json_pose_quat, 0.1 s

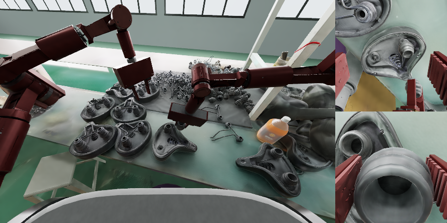R 432 -74 159, 29 11 -95, -18 -97 -17, 47. L 518 122 293, -15 -16 -98, 71 -70 0, 62. Base. Camera 60 -1 648, 69 0 -72, 0 -100 0
{"right": {"position": [0.432, -0.074, 0.159], "rotation": [0.072, -0.982, 0.104, -0.138], "gripper": 0.047}, "left": {"position": [0.518, 0.122, 0.293], "rotation": [0.044, 0.917, 0.385, -0.099], "gripper": 0.062}, "base": [0.000, 0.000, 0.000]}

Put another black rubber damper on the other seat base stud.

{"right": {"position": [0.394, -0.035, 0.158], "rotation": [0.082, -0.986, 0.102, -0.107], "gripper": 0.025}, "left": {"position": [0.518, 0.122, 0.294], "gripper": 0.061}}
